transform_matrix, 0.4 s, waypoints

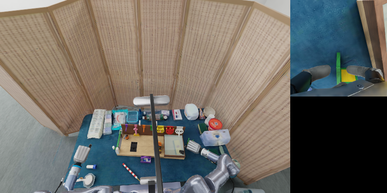R 381 -378 48, 20 -12 -97, 49 87 -1, 28, tips -12 99 119, -23 129 134, -28 81 85, -45 82 78, -63 85 73. L 316 446 247, 44 3 -90, 86 -30 41, 63, tips -2 82 133, 13 139 149, 16 84 79, 34 90 74, 51 88 66. Camera -105 22 1252, 69 -2 -73, -5 -100 -2
right matrix: -0.850 0.487 0.200 0.381 0.473 0.873 -0.119 -0.378 -0.233 -0.007 -0.973 0.048; gripper: 0.028; thumb: -0.012 0.099 0.119; index: -0.023 0.129 0.134; middle: -0.028 0.081 0.085; ring: -0.045 0.082 0.078; little: -0.063 0.085 0.073
left matrix: 0.255 0.860 0.441 0.316 0.953 -0.300 0.033 0.446 0.161 0.412 -0.897 0.247; gripper: 0.063; thumb: -0.002 0.082 0.133; index: 0.013 0.139 0.149; middle: 0.016 0.084 0.079; ring: 0.034 0.090 0.074; little: 0.051 0.088 0.066

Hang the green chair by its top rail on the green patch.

right matrix: -0.848 0.487 0.209 0.384 0.472 0.873 -0.119 -0.379 -0.241 -0.003 -0.971 0.031; gripper: 0.025; thumb: -0.012 0.098 0.120; index: -0.023 0.130 0.134
left matrix: 0.255 0.860 0.441 0.316 0.953 -0.300 0.033 0.446 0.161 0.412 -0.897 0.246; gripper: 0.070
